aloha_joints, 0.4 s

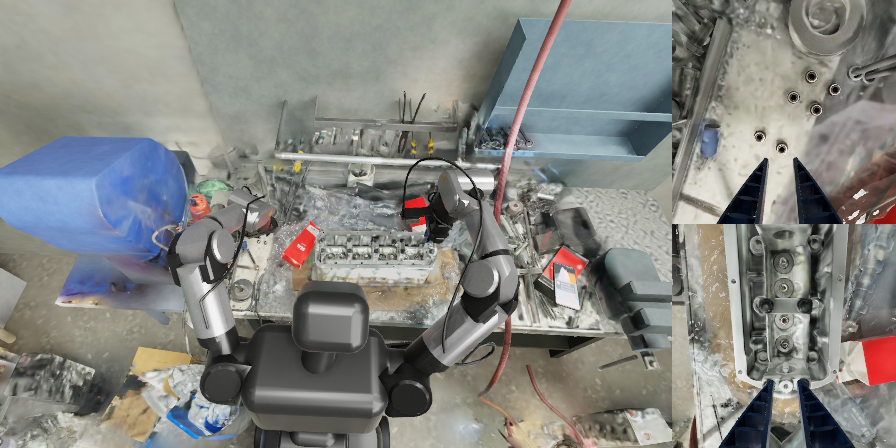R joints 36 -148 -46 -69 39 -89 8, 417 -311 222, 0 13 -99, 100 4 1, 20. L joints 43 171 29 -86 -38 -41 -137, 491 244 59, 24 9 -97, 38 -93 1, 20. Camera -169 -48 1207, 53 2 -85, 5 -100 1
[0.758, 2.988, 0.513, -1.503, -0.664, -0.717, -2.388, 0.20, 0.633, -2.578, -0.795, -1.204, 0.679, -1.548, 0.146, 0.20]

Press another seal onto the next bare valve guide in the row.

[0.823, 3.017, 0.514, -1.504, -0.687, -0.645, -2.415, 0.20, 0.631, -2.579, -0.793, -1.204, 0.678, -1.550, 0.146, 0.20]
